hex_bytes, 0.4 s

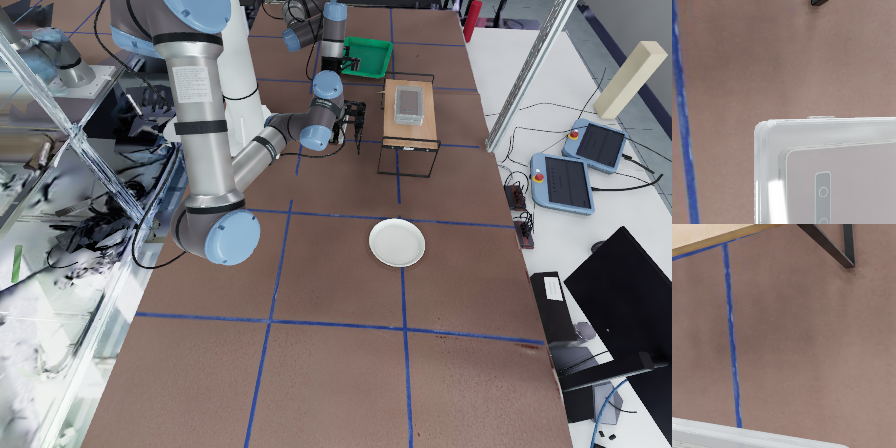R 8 805 922, 8 91 41, -17 42 -89, 50. L -22 802 1066, -8 90 -42, -15 -43 -89, 50. Camera 991, 1 83 56, 100 -1 0

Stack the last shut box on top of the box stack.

9C85477508047E67CF6FC9AD6E95798088247CF720
